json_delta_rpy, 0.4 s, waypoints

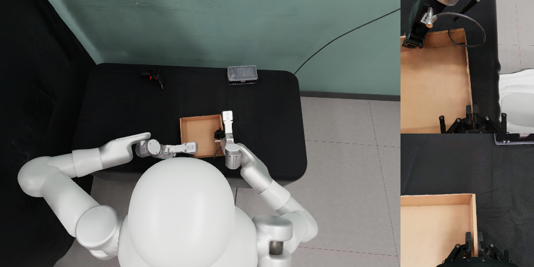R 465 -117 80, 72 12 -69, 13 -99 -4, 9. L 324 20 84, 11 -65 -75, -99 -10 -6, 3. Camera 38 -37 1153, 35 2 -94, 4 -100 -1

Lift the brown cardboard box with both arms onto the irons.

{"right": {"position": {"x": -8.0, "y": 8.9, "z": -13.8}, "rotation": {"roll": 0.0, "pitch": 0.1, "yaw": 0.1}, "grip": 0.43}, "left": {"position": {"x": -7.4, "y": 6.9, "z": -15.2}, "rotation": {"roll": 0.1, "pitch": 0.7, "yaw": 0.0}, "grip": 0.42}}
